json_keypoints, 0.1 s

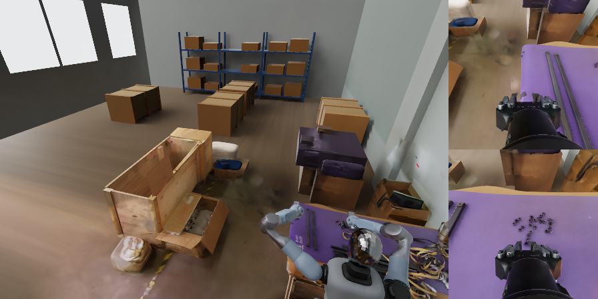R 745 -120 26, 58 0 -81, 2 -100 1, 22. L 623 311 115, 57 -1 -82, 1 -100 1, 42. Camera -922 442 1565, 84 27 -47, 31 -95 0
{"right": {"points": [674.9, -120.8, 123.4, 744.2, -99.3, 25.5, 745.1, -141.0, 25.9]}, "left": {"points": [553.9, 311.2, 213.2, 622.9, 279.8, 115.2, 622.5, 341.4, 114.6]}}

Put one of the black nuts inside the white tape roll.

{"right": {"points": [674.3, -121.3, 111.4, 742.7, -99.8, 13.0, 743.2, -141.4, 13.0]}, "left": {"points": [554.0, 311.2, 213.3, 622.9, 279.5, 115.2, 622.5, 341.7, 114.6]}}
